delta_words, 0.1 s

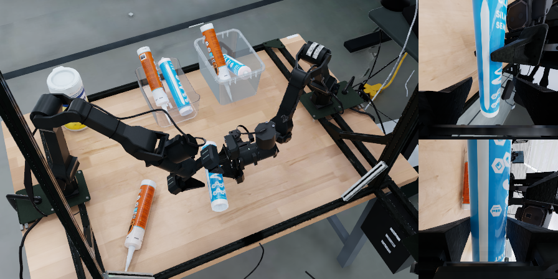R 6 1099 740, -94 16 -30, -15 -99 -3, 46. L 4 1080 694, 72 69 10, 68 -73 10, 75. Camera 1225, 0 79 61, 100 0 0

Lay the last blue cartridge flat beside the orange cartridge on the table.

R right 0 tipaway 0 close 14 L right 7 down 7 away 1 tipaway 0 close 8
